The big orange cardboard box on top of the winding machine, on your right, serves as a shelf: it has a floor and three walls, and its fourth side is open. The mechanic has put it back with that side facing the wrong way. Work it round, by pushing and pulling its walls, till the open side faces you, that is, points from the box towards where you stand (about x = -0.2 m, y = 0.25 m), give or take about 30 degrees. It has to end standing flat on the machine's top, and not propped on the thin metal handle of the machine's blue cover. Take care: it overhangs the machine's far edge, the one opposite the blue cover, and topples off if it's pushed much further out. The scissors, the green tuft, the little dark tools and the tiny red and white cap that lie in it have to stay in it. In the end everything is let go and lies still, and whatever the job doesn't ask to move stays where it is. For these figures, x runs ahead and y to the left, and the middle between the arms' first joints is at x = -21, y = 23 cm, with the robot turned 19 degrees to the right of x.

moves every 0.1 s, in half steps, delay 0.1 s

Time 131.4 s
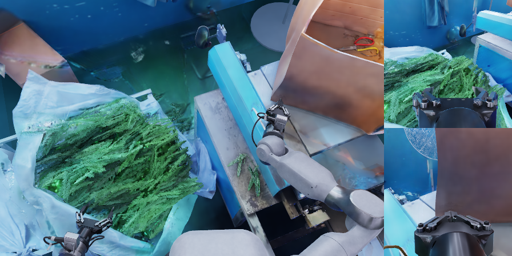C565 R594794422530535589595499468000e627737290 L419803312515559580598503479088e431756164

R497492522
R497492520
R497492518502504500500
R499492514
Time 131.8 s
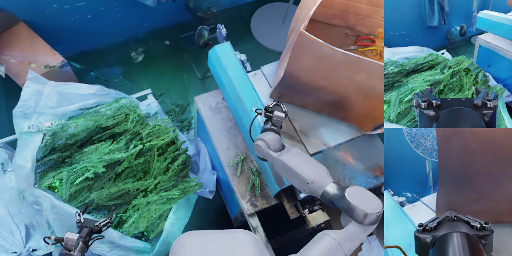C565 R593794426532534588594499466000e624738293 L419803312515559580598503479088e431756164

R497492514
R497492516
R499492514
R500492508
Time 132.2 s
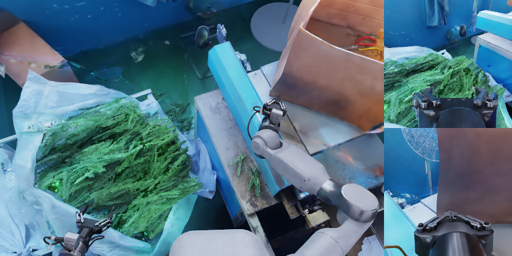C565 R592794428533534588594500465000e622739295 L419803312515559580598503479088e431756164

R502492504
R502492504
R502492504
R502494504
R502496502
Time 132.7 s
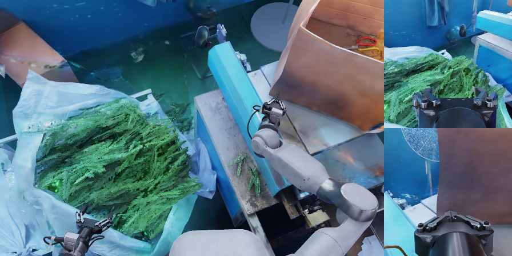C565 R592793429533534588594500465000e622739295 L419803312515559580598503479088e431756164

hold
hold
R502494492
R503490482
R506476458504496500500
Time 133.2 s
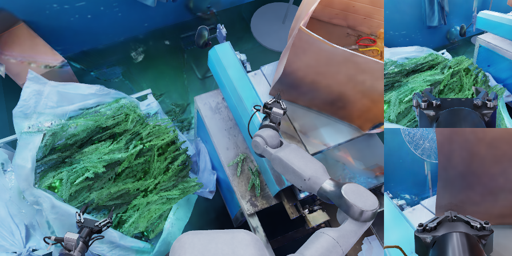C565 R594792428534533588593500464000e623738294 L419803312515559580598503479088e431756164

R504468438506492500500
R526466424508492498500
R534464424508490498500
R550462429508490500500
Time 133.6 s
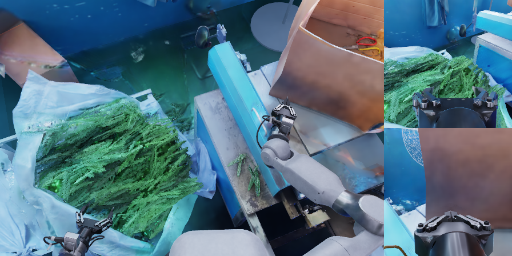C565 R600783417531527591595500467000e632733283 L419803312515559580598503479088e431756164

R554458435508490500500e548464401
R563460438508490500514e540460402
R565460442508490500512
R569458446508490498529
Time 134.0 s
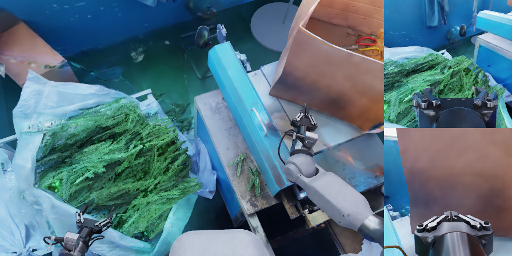C565 R614774404526521594596501474006e642725263 L419803312515559580598503479088e431756164

R567456448508490498520
R571456450508492498531
R571458450508492500521
R573458452508492500531
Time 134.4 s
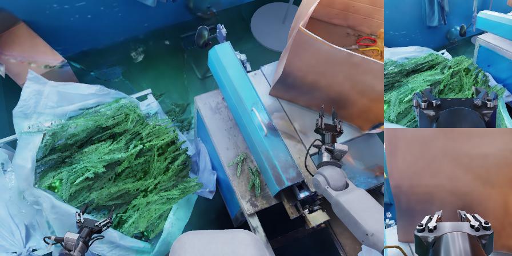C565 R629762395520513597598501480040e645714246 L419803312515559580598503479088e431756164

R576456456506492498521
R582456457506494498531
R584452459508494500521
R586454461510494497518
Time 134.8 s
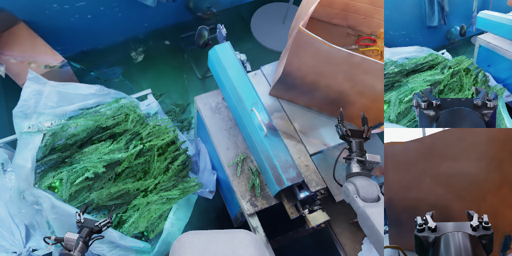C565 R644752386513507599599501487075e644705232 L419803312515559580598503479088e431756164

R588454463510494497508e490466471
R594466467508494498500e493474480
R598470468508494498500
R594484471506494498500
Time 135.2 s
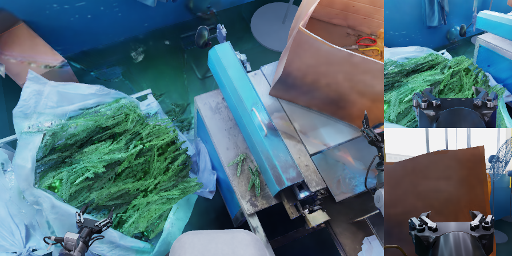C565 R664741379506498600600501494088e643700226 L419803312515559580598503479088e431756164

R589490475506496498500
R565498484504498498500
R540504492502500498500
R514504497
